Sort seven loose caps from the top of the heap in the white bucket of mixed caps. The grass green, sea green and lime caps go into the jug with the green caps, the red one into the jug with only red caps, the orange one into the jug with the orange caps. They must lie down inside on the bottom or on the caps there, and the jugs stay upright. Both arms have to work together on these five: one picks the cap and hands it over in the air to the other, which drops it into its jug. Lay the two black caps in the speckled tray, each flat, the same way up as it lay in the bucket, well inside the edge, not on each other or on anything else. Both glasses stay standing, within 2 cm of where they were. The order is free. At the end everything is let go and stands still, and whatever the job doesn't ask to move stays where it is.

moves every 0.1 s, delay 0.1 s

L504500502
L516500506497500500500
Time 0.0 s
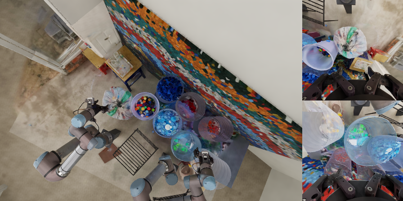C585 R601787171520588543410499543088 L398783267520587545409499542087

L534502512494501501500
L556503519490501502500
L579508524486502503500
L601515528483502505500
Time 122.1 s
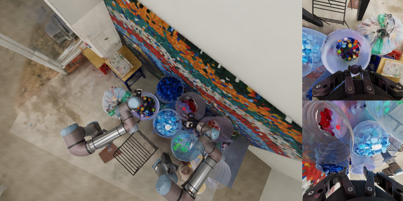C585 R563802239440570539443498418059 L476808275510598515417500556031

R499500500 L498496502
L499497502
L499498501
hold
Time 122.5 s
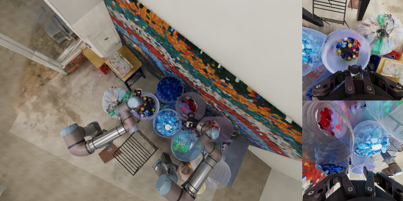C585 R563802239440570539444498417059 L476807275510598515417500556031

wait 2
L500502508501497500490
L501510530501491500490
L500522563502482500490
L495539603503471500490
L483558642504461500490
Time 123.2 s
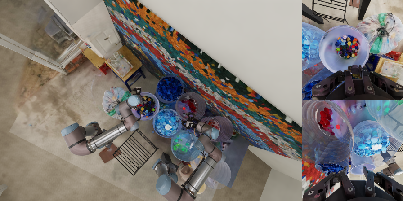C585 R563802239440570539444498417059 L475809282510598517414500551031

L483551621503467500490
L465568644504461500490
L470553607503471500490
L449572631504464500490
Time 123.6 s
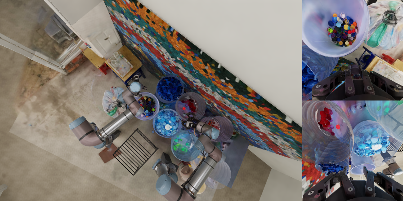C585 R563802239440570539444498417059 L471821313504598521403499523031

L458557599503472500490
L434578623504465500490
L446562593503473500490
L421581611504466501490
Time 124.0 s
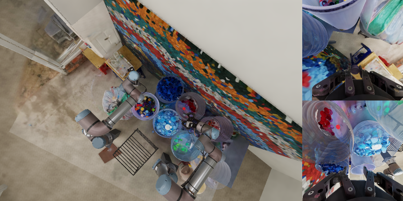C585 R563802239440570539444498417059 L462834337499597524400499500031

L437564583503474501490
L416579594504469501490
L434562569503477501490
L419572573504474500490
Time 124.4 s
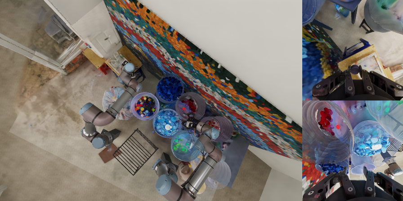C585 R563802239440570539444498417059 L443853363491596526404499473031

L417572567504475500490
L434557551503480500490
L445547540502484500490
L465531524501490501490
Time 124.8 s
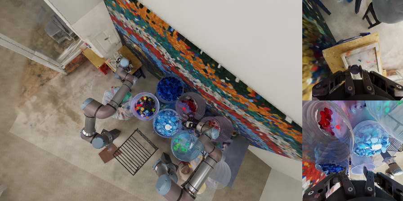C585 R563802239440570539444498417059 L425868379486595527411500454031

L479520514501494501490
L489512507500497501490
L495507503
L497504502
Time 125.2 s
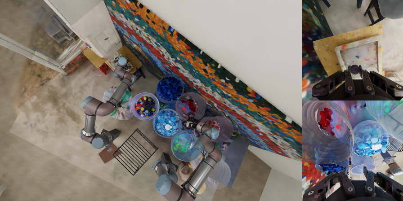C585 R563802239440570539444498417059 L419874384484595527414500449031

L499503501
L499503500
L500502500
hold
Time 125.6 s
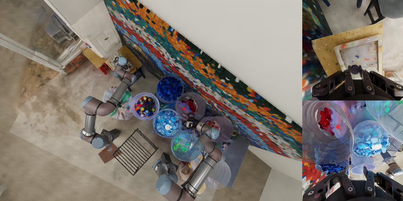C585 R563802239440570539444498417059 L418874384483595526414499448031

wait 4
L500505499
L500511500
L500516500
L500522499
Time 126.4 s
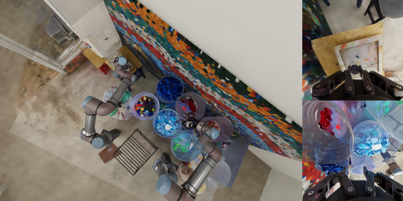C585 R563802239440570539444498417059 L418875384483595526414499448031

L500524499
L500519499
L500517499
L500514499
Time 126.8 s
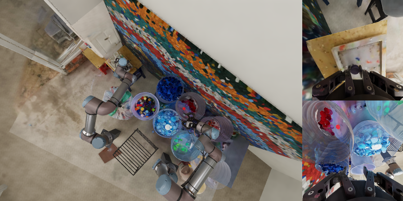C585 R563802239440570539444498417059 L418880384483595526414499448031

L500511499500500500514
L500508500500500500514
L500505500500500500514
L500503500500500500514
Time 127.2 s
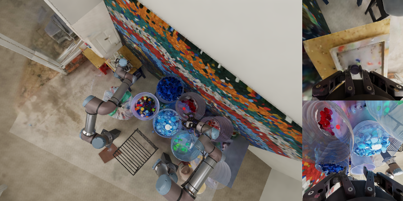C585 R563802239440570539444498417059 L418883384483595526414499448031

L500502500500500500514
hold
hold
hold
